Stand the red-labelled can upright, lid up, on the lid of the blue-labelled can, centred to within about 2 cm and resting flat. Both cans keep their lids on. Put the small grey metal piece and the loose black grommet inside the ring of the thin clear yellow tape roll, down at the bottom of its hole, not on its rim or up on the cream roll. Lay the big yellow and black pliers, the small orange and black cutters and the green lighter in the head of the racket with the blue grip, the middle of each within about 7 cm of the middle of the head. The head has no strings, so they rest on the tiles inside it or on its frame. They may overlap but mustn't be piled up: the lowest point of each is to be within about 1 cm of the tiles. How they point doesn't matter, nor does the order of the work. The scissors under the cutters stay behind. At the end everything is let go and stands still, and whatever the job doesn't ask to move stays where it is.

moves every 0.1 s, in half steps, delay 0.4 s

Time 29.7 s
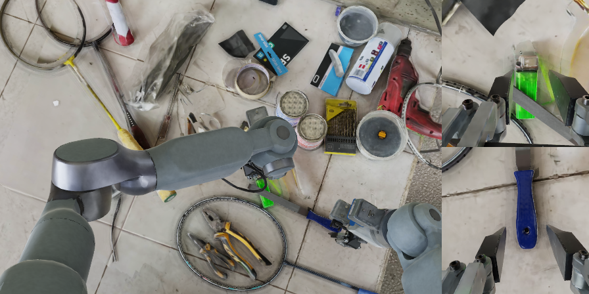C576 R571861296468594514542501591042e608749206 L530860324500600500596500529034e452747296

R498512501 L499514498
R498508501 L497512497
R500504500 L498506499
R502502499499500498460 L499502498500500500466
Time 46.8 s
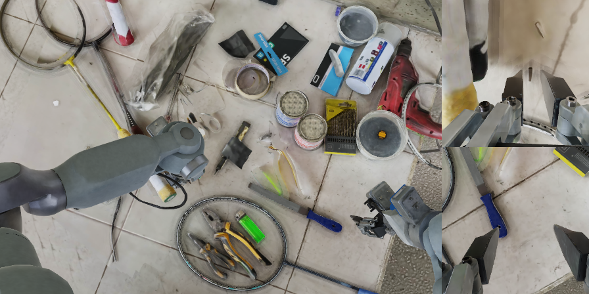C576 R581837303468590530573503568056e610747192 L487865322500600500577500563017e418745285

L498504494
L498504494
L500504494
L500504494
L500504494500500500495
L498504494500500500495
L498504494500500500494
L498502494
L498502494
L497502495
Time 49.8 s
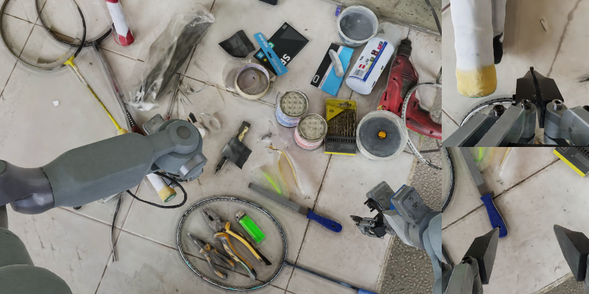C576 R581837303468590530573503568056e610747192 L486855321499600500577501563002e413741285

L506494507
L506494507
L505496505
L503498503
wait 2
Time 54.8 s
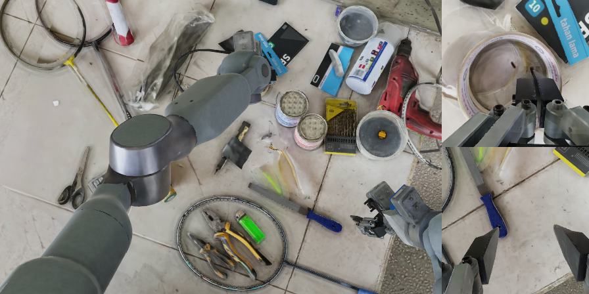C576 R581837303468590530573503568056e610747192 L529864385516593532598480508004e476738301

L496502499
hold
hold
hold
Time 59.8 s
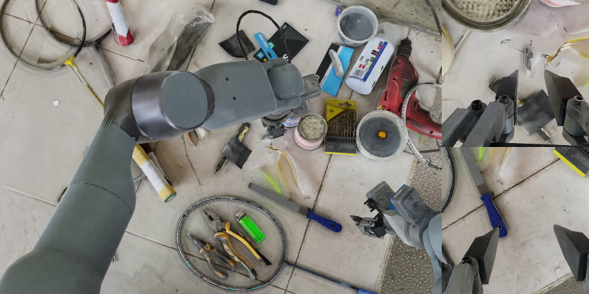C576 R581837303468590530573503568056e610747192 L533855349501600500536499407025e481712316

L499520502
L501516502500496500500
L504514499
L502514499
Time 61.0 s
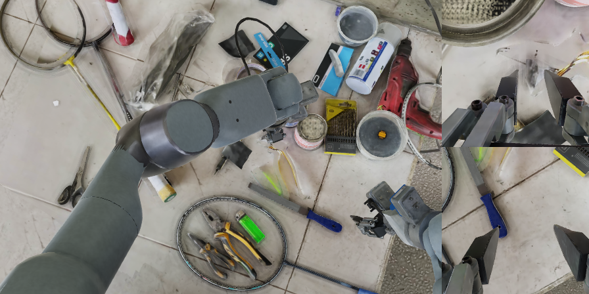C576 R581837303468590530573503568056e610747192 L533865349500600500539500408025e483726308

L500502500
L500504500
L500504500
L500500500
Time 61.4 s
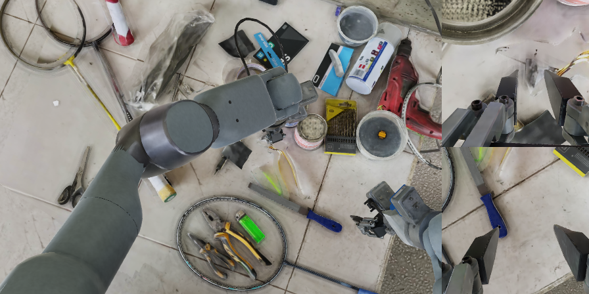C576 R581837303468590530573503568056e610747192 L533865349500600500539500408025e483726308

hold
hold
hold
L502500501500500500495
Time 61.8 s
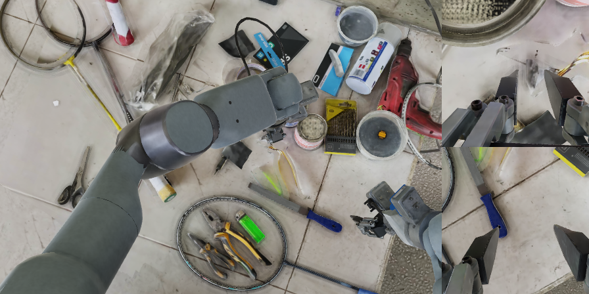C576 R581837303468590530573503568056e610747192 L533865350500600500539500408025e483726308

L502502501500500500495
L501502502500500500492
L499504498500500500492
L500502500500500500492
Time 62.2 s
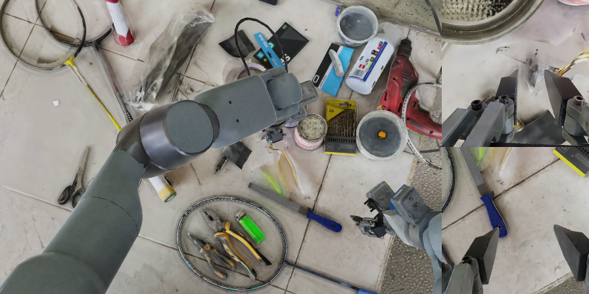C576 R581837303468590530573503568056e610747192 L533865349500600500539500408025e483726308

L498502501500500500492
L498502501500500500494
L498502501500500500495
L498500501500500500495
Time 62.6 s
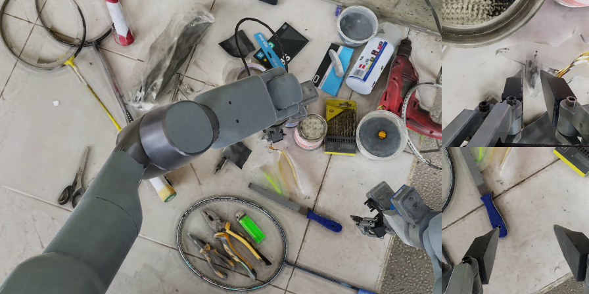C576 R581837303468590530573503568056e610747192 L533865349501600500539500408016e483726308

L498500501500500500495
L498500501500500500495
L498500501500500500506
hold
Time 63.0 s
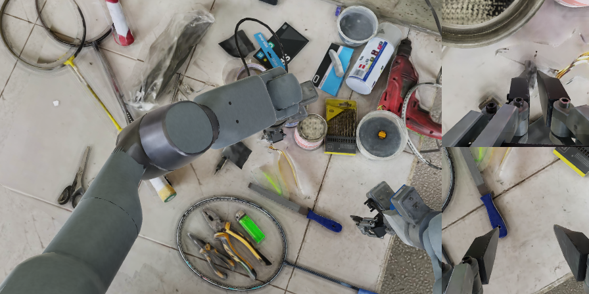C576 R581837303468590530573503568056e610747192 L533866349501600500539500408010e483727308

hold
hold
L500490500
L500480500
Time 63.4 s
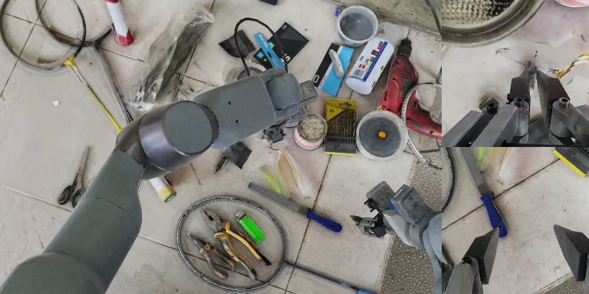C576 R581837303468590530573503568056e610747192 L533866349501600500539500408010e483726308

L502456501
L504438501
L502438499
L503446497
L502470493
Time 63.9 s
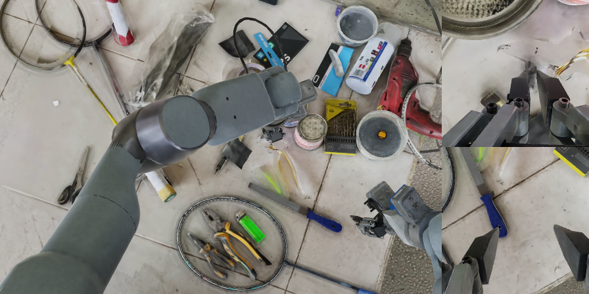C576 R581837303468590530573503568056e610747192 L533863349501600500540500408010e481723311

L503488497
hold
hold
hold
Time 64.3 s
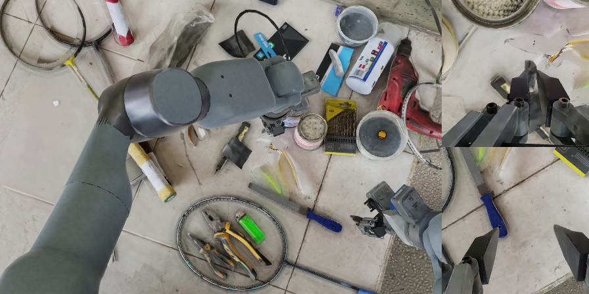C576 R581837303468590530573503568056e610747192 L533852350501600500539500408010e479712317

L495498514502494499500
L491496529505488497500
L484492554511480493500
L480490565514474490500
L489492542508482492500
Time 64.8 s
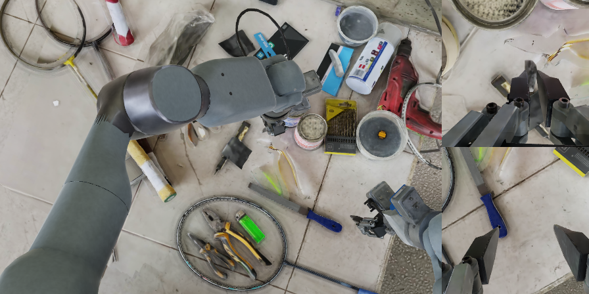C576 R581837303468590530573503568056e610747192 L533852350501600500539500408010e478710318

L490492540508484492500
L490490555510478489500e483494505
L486492547508482492500e489494505
L482492557511482495500
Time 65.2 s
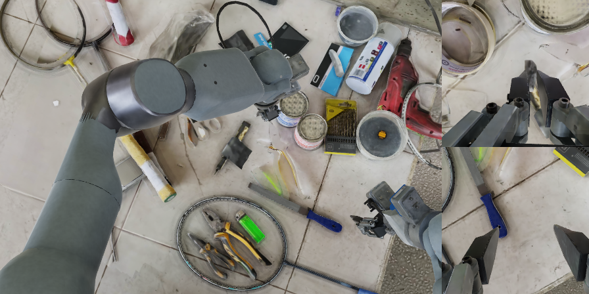C576 R581837303468590530573503568056e610747192 L529850361504600508552505414010e473710319

L484494562512476492500
L485496552511480493500
L490520540507486494500
L499538534505490495500
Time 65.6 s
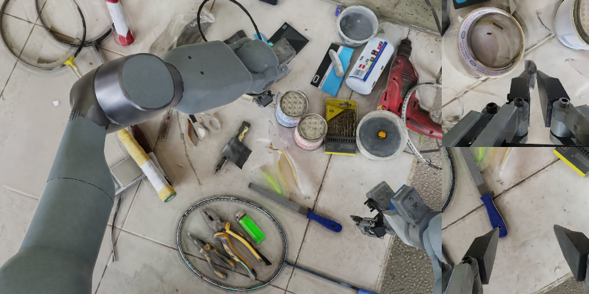C576 R581837303468590530573503568056e610747192 L527849370509598515562506422010e469710320

L494544533505490497500
L493524529506492498500
L495520518
L503522510
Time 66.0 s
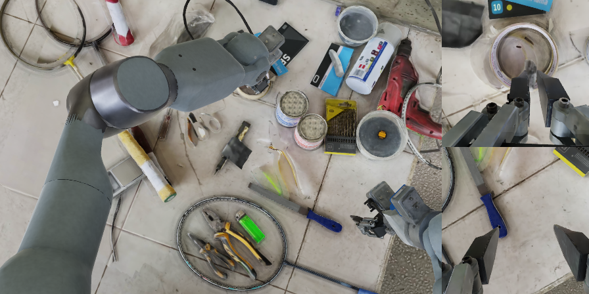C576 R581837303468590530573503568056e610747192 L524851379511597522572508431010e468713319

L503526505
L500520506
L496514509
L498512509
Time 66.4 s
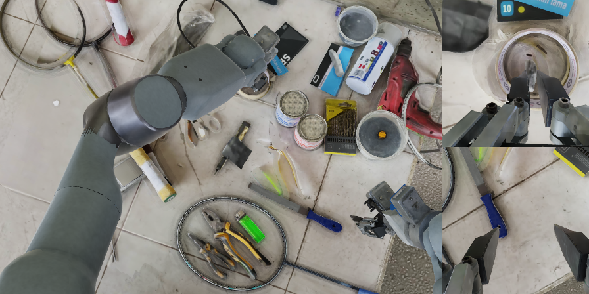C576 R581837303468590530573503568056e610747192 L524857383511596525575508434010e473721315

L500512506
L500512506
L498512507
L498508507500500500514
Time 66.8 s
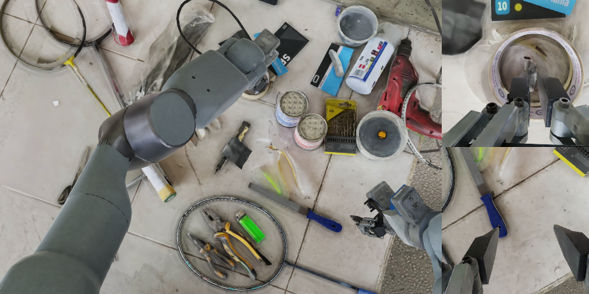C576 R581837303468590530573503568056e610747192 L524861383511596525575508434010e477726310

L495502505500500500509
L499498504500498500507
hold
hold
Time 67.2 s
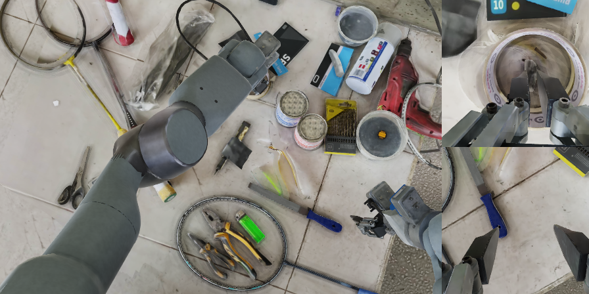C576 R581837303468590530573503568056e610747192 L524864383512596525574508434011e481731305

hold
hold
hold
hold
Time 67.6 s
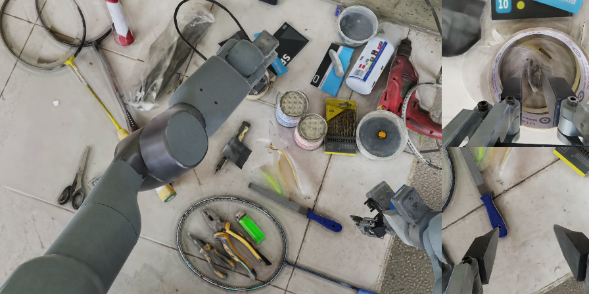C576 R581837303468590530573503568056e609747193 L524864384511596525575508434019e481731305

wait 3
R491502521502502501509 L499480498
R480506543505502503509 L497460495
R475508554507504502514 L501436489
R477510552505504503509 L508430475
R479510545503504503506 L509434471497500497500
R482508548505504503510 L487448466497494495500
R480510549505502503508 L466460459496488493500
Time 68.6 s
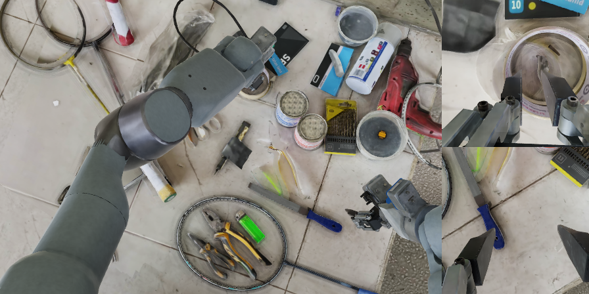C576 R579838308468589533574502567065e608749195 L521858385510596526575510435019e473724312

R480510547505502503506 L454468459497488495500
R480510547505504503509 L459472455497488495500
R480510549505504503508 L458472453497486495500
R480508547505502503506 L451476455497484495500
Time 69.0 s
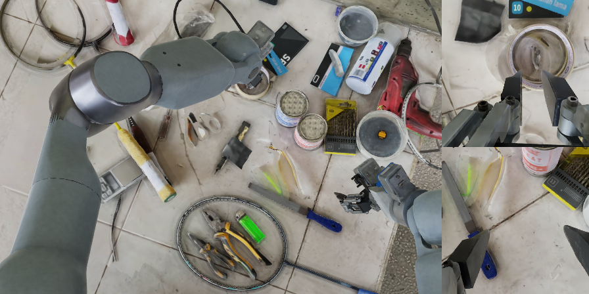C576 R574839318467587537576501565077e603753202 L519846381511596526578508438019e459711321

R481508546505504503510 L456476458497486495500
R484510542503504503508e469514531 L461480463497488495500
R484508533503502503506 L467482470499490496500
R491504529 L473484476499490496500
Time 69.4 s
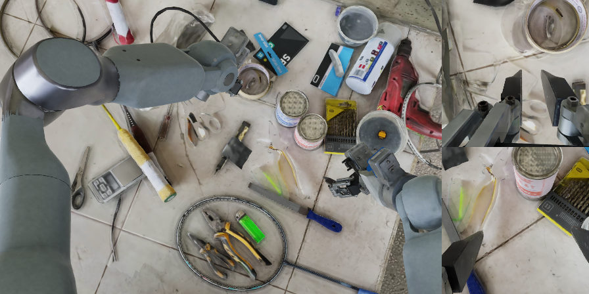C576 R570840328466584541577500564087e598755209 L508841373510596526584505446019e444705322

R495504520 L484488479497494497500
R495504520502502501506 L486490487499496498500
R492506517502502501506 L487492491499496498500
R492506517 L487494491
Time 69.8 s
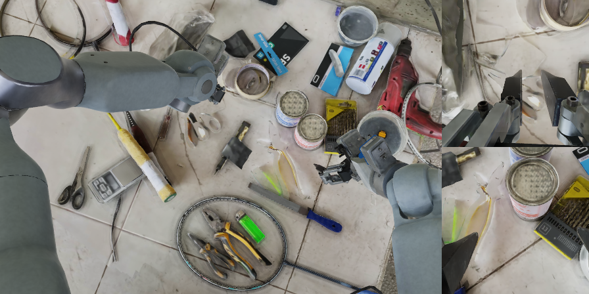C576 R566841335464583544578500563095e594757214 L499837367511596525589502454019e432701321

R494502516 L490494492499496498500
R496502516502502501500 L490494492499494498500e481504493
R493504514 L490496492
R493504512 L490496492
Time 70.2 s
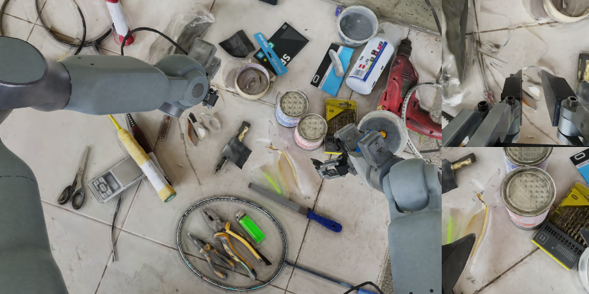C576 R565842339464582545579500562100e592758217 L496836364511596525590501456019e428700320

R498500509 L492498494
L496498499
hold
hold
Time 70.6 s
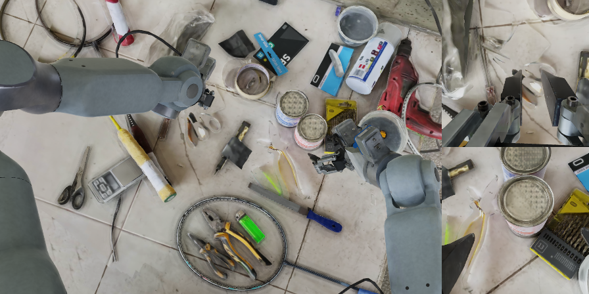C576 R564843342464581546579500561101e590758219 L494835363512596525591500459019e425700318

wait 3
R492516508
R486530516
R477548523
R477560529
R484544517
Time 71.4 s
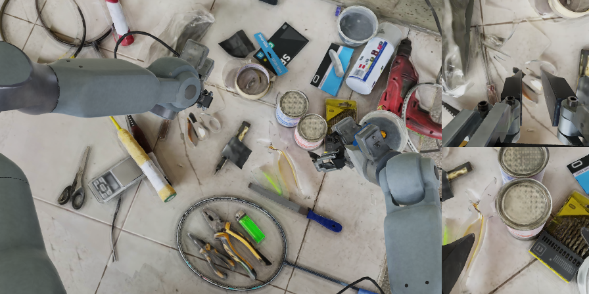C576 R564843343464581547579500561101e590758221 L494834363512596525591500459019e424700318

R489538511
R490540517
R486534516e494488539
R492528508e502488529
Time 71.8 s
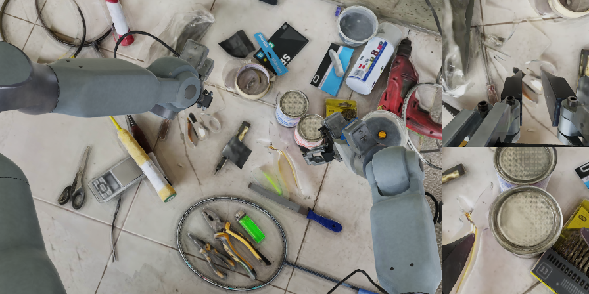C576 R559851348464581547579500561101e585758228 L494834363512596525591500459019e424700318

R502518501499500498460
R501508498500500500460
R498502499500500500460
R499502498498500501460
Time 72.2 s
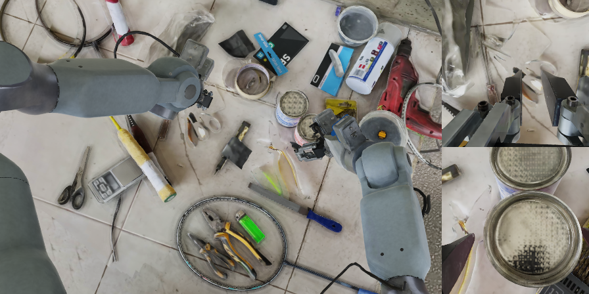C576 R556857352464580547579500561101e582757234 L494834363512596525591500459019e424700318

R499502498498500501460
R499502496498500501460
R499502496500500500460
R502482493
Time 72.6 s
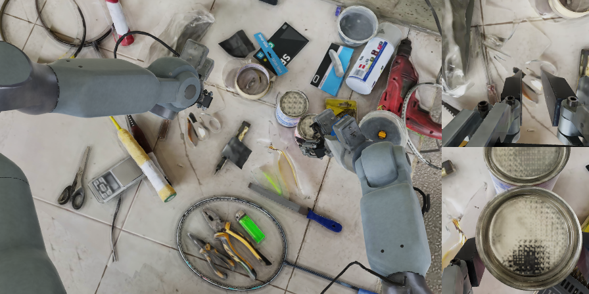C576 R557858352464581547579499561068e582757236 L494834363512596525591500459019e424700318

R505462488
R506418498
R499384511
R496388518507498502490
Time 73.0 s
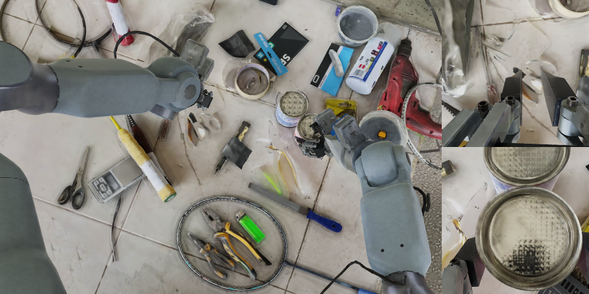C576 R557858352464581547579500561068e583757235 L494834363512596525591500459019e424700318

R496408516e534488487
R498450509e523490494
R500478508
R498490507
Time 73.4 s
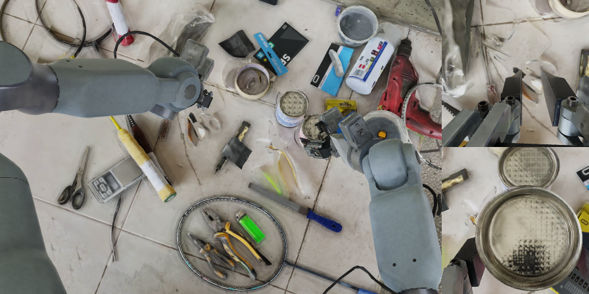C576 R558845349465582545579501561068e588757229 L494834363512596525591500459019e424700318

R500492506
R500492506
R502492506
R502492506
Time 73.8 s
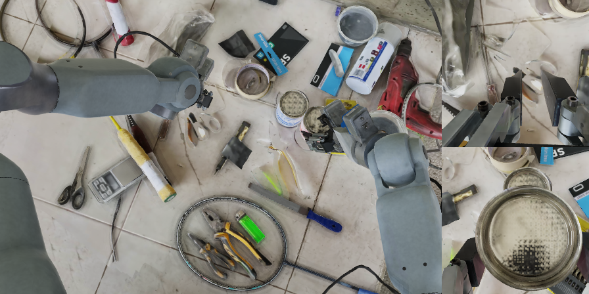C576 R557837350464581546579500561068e592756227 L494834363512596525591500459019e424700318

R501494504
hold
hold
hold
hold
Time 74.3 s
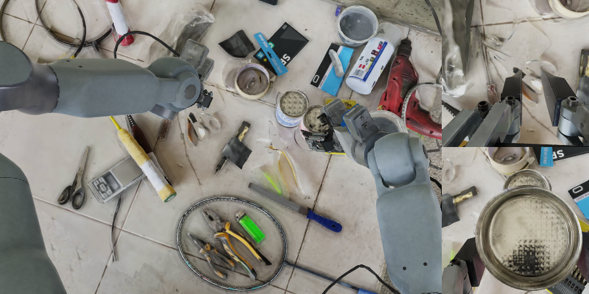C576 R557837350464581546579500561068e592756227 L494834363512596525591500459019e424700318

R490500517
R478500533
R465500547
R463504545
R477506529
R482508524
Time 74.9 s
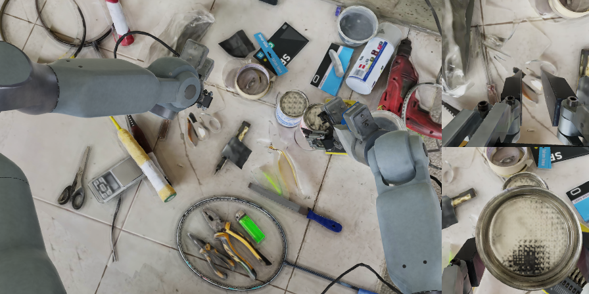C576 R557836353464581547579500561068e591755229 L494834363512596525591500459019e424700318

R482510524
R476506525e495486535
R480504520e500484531
R494506508
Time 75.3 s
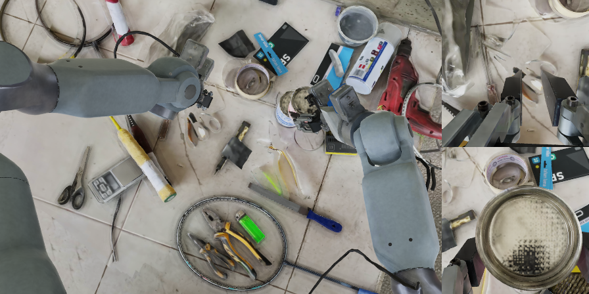C576 R551836361464580547579500561068e586754237 L494834363512596525591500459019e424700318

R497512503
R492516502
R491518505
R493518504
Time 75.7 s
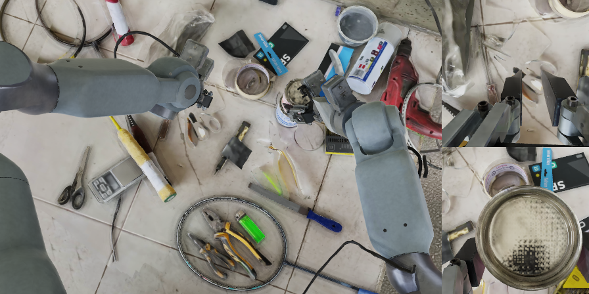C576 R548836365464580547579500561068e585752243 L494834363512596525591500459019e424700318

R496512501e508490512
R498512499e511490510
R501516498
R501514496
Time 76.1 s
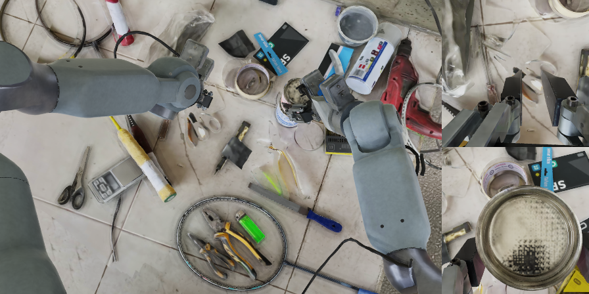C576 R547838366464580547579500561068e584752244 L494834363512596525591500459019e424700318

R499508496
R496502499
R495502497
R495502497
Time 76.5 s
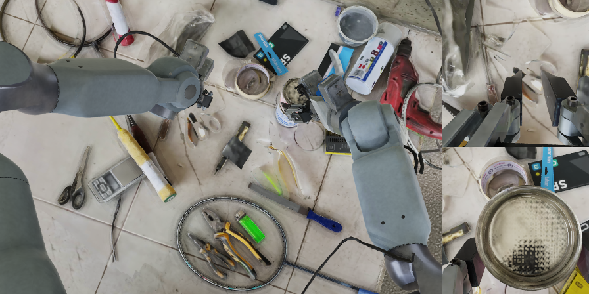C576 R547840367464580547579500561068e585751246 L494834363512596525591500459019e424700318

R495504497
R496502499
hold
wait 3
R502504499
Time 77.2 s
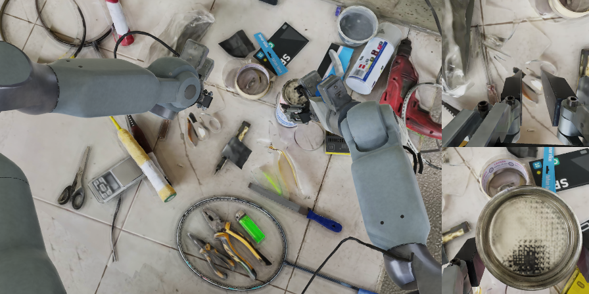C576 R546841367464580547579500561068e585751246 L494834363512596525591500459019e424700318

R502506499
R501506498498500499529
R501504496498502499529
R501504498500500500526
R499502498500500500509
R501504498
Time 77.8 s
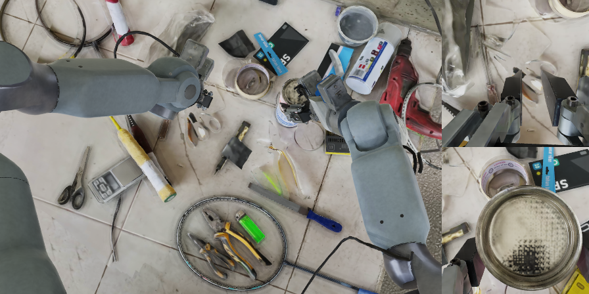C576 R546841367464580547579500561068e584751246 L494834363512596525591500459019e424700318

hold
hold
hold
R506484492
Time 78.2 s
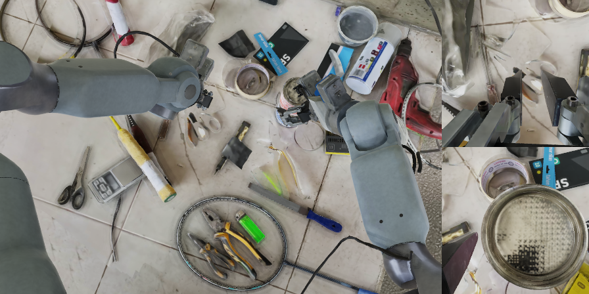C576 R546841367464581547579500561096e584750246 L494834363512596525591500459019e424700318

R512470482
R524442473
R526422466e567490451
R528410466e571484450
R525412462
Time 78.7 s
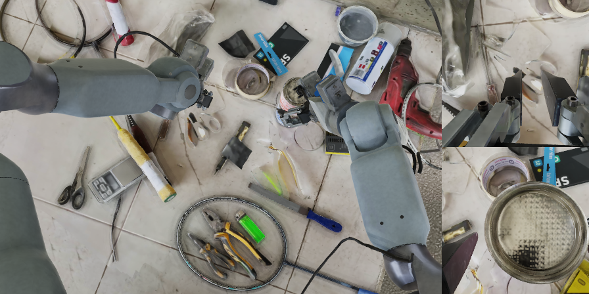C576 R547840365465581546579500561096e586751245 L494834363512596525591500459019e424700318

R514430469
R513446478
R505470488
R505490497
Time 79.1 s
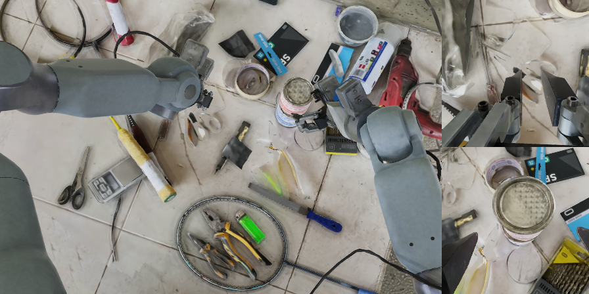C576 R554826358465582546580500560096e597749236 L494834363512596525591500459019e424700318

R495498497e495506497
Re493508496
Re493508496
Re493508496
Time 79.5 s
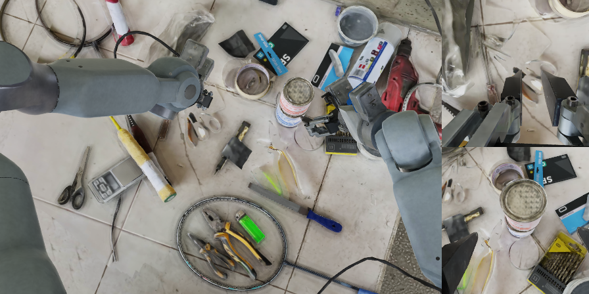C576 R556818354464581547580500561096e606745232 L494834363512596525591500459019e424700318

Re491508496
L499500498500498500540
L500500500500498500540
L501500498500500500540
L502502499500500500540
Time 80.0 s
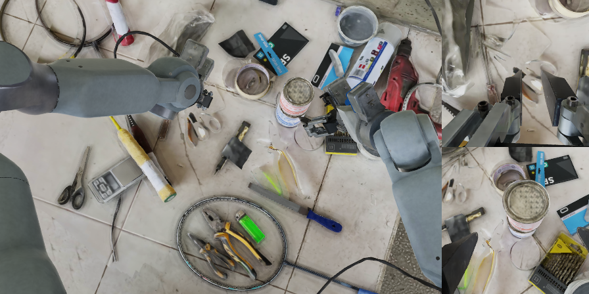C576 R556817354464581546579500561096e606745232 L494834363512596525591500459019e424700318

L502502499500500500536
L502500499500500500524
L500500500500500500510
hold
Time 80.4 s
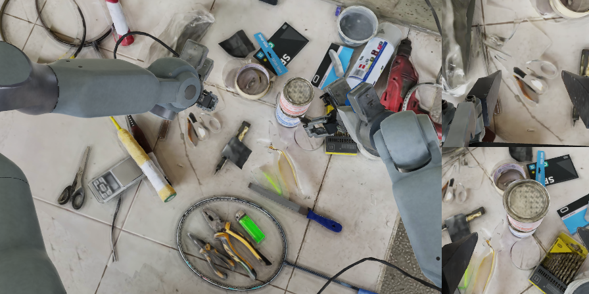C576 R556818354464581546579500561096e606745232 L494834363511596525591500459064e424700318

hold
hold
hold
hold
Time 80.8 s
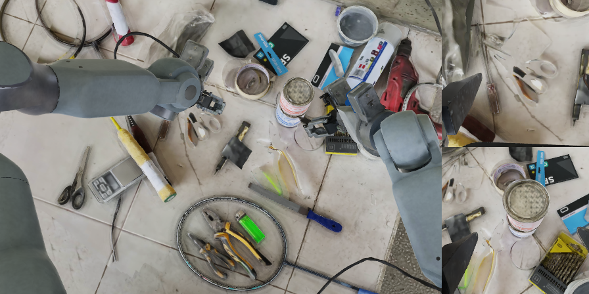C576 R556818354464581546579500561096e606744232 L494835363511596525591500459094e424700318

hold
hold
hold
hold
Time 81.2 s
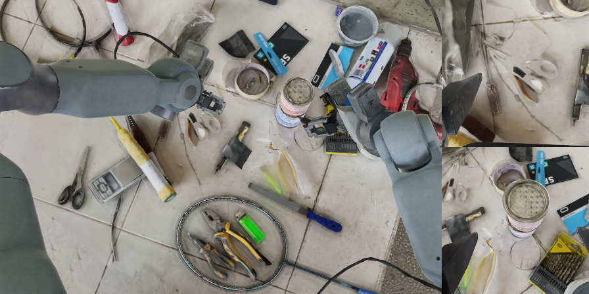C576 R556818354464581546579500561096e606744232 L494835363511596525591500459094e424700318

hold
hold
hold
hold
